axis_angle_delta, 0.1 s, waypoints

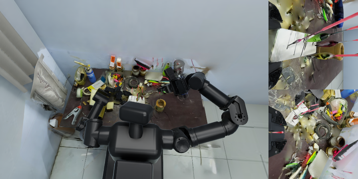R 402 -160 297, 40 38 -84, 58 -81 -9, 4. L 417 59 36, -4 -87 -50, -100 5 0, 63. Camera -181 2 1260, 50 3 -86, 7 -100 1

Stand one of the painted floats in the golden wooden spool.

right position: 0.5 -2.5 -0.9; rotation: 0.70 0.00 0.71 0.5; gripper: 0.0
left rotation: 0.45 0.72 0.53 0.5; gripper: 2.2
